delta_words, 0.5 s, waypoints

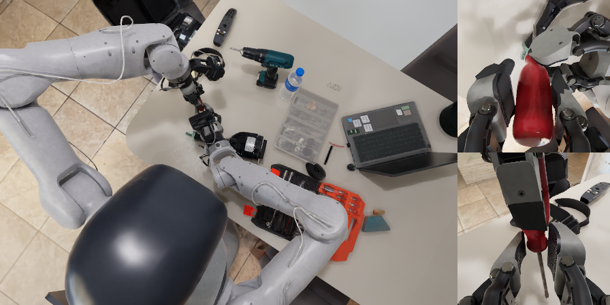R -95 868 304, -40 13 91, 91 -4 41, 23. L -103 831 314, 24 95 -17, 34 -25 -90, 33. Camera 1086, 0 99 17, 100 0 0

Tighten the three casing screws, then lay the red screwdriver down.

R open 22 L down 1 tipaway 0 close 33
